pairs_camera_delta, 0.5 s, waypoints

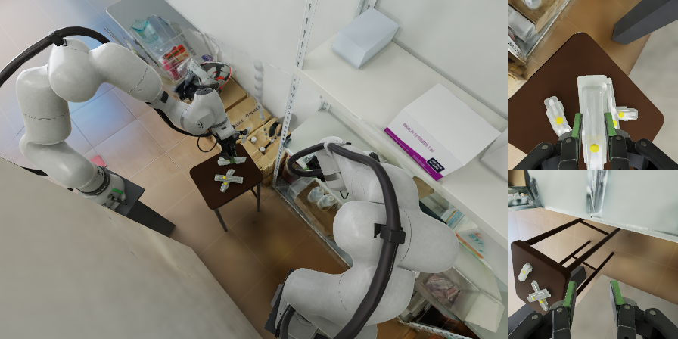R 244 9 1173, -41 9 91, 68 69 24, 44. L -94 -51 1221, 26 69 68, -22 73 -65, 30. Camera 1938, 0 -37 -93

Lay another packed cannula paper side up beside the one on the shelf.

R: position x=-80 y=+2 z=-31 rotation rx=+9.1 ry=-12.8 rz=+1.7 grip=+5 | L: position x=-5 y=-18 z=-52 rotation rx=-14.6 ry=+1.3 rz=-9.7 grip=-29
